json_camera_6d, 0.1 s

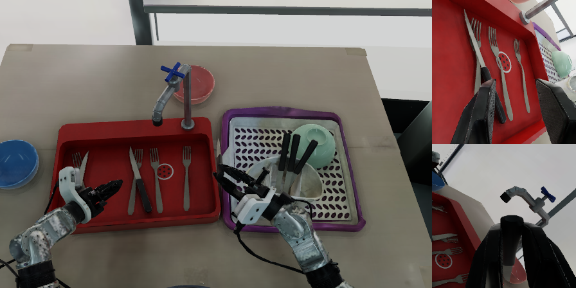R 9 55 724, -82 -56 13, 50 -81 -30, 17. L -234 92 849, 52 -44 73, 70 -27 -66, 35. Camera 885, 6 -52 -85
{"right": {"position": [0.009, 0.055, 0.724], "rotation": [-0.277, 0.180, -0.944, 0.503, -0.810, -0.302], "gripper": 0.017}, "left": {"position": [-0.234, 0.092, 0.849], "rotation": [-0.485, -0.858, -0.168, 0.703, -0.269, -0.659], "gripper": 0.035}}

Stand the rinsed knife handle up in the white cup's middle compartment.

{"right": {"position": [0.033, 0.043, 0.709], "rotation": [-0.227, -0.015, -0.974, 0.568, -0.814, -0.120], "gripper": 0.000}, "left": {"position": [-0.267, 0.095, 0.855], "rotation": [-0.398, -0.893, -0.208, 0.807, -0.233, -0.543], "gripper": 0.036}}
